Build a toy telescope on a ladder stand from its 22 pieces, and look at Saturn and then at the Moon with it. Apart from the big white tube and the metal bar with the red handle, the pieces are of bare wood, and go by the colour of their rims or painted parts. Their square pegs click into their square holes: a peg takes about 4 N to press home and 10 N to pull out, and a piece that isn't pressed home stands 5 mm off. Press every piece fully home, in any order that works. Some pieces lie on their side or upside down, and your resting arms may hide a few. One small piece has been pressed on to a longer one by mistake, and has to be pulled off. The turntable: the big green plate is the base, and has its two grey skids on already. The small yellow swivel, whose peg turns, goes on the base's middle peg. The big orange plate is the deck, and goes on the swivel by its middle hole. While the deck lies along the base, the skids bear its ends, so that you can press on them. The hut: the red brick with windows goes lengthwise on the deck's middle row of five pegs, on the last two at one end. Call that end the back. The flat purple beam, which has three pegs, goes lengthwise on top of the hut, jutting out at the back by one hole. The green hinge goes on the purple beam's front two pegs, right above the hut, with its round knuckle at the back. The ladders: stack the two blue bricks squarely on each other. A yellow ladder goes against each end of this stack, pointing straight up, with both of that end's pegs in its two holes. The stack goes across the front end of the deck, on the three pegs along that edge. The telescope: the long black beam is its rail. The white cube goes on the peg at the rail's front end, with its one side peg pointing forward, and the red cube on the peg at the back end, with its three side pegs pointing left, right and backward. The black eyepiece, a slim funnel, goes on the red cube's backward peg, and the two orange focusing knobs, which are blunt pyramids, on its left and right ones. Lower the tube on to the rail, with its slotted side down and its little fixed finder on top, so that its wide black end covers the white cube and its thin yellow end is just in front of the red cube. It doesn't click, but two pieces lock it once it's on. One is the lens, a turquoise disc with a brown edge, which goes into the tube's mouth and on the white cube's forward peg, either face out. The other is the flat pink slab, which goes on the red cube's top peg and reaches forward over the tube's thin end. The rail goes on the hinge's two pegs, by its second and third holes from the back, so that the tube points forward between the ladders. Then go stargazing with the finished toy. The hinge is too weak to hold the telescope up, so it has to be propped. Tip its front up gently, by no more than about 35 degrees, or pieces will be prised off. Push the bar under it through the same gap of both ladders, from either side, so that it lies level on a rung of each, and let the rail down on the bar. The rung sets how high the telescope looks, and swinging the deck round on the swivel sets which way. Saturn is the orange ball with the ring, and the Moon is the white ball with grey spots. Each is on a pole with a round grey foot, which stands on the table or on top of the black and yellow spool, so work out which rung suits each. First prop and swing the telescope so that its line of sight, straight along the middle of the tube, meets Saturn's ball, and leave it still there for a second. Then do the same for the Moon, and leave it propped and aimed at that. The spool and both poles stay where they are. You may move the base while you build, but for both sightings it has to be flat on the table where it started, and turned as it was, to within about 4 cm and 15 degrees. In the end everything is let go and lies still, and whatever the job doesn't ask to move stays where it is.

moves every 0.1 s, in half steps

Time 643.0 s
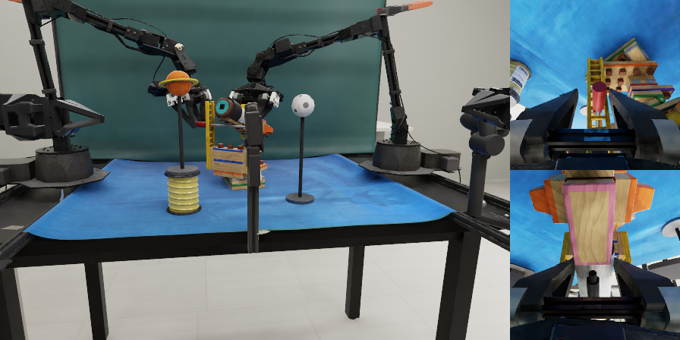C513 R489530515479589460589500454043 L455530504525596490545498589033

R500492504
R500494502
R500494502
R500494502
R498494500
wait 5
R498498502498500502490
R500498502494500504490
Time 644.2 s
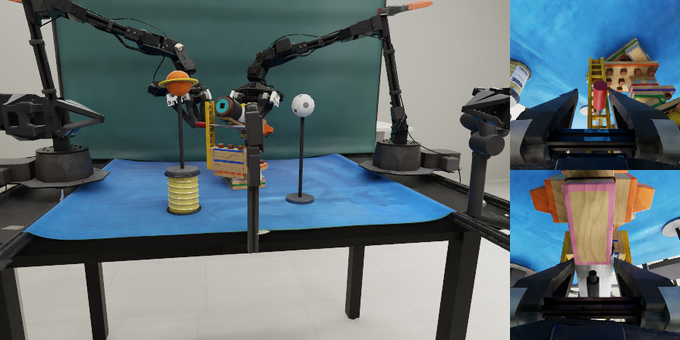C513 R489529516478589459589501454043 L455530504525596490545498589033

R502496502492500506490
R502498502490500505490
R502498502490500505490
R502498500490500505490
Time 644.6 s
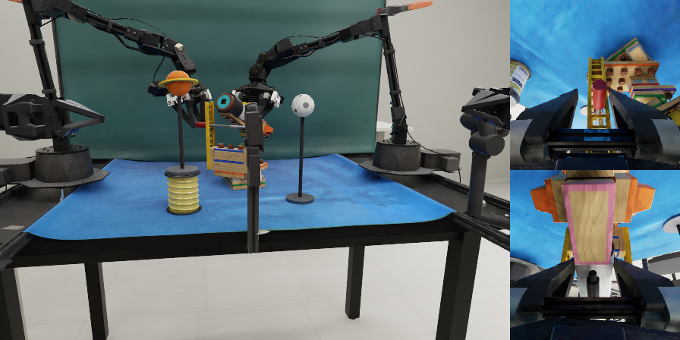C513 R489529517475586455589501454043 L455530504525596490545498589033

R504500498492500502490
hold
R502502496
R502502496
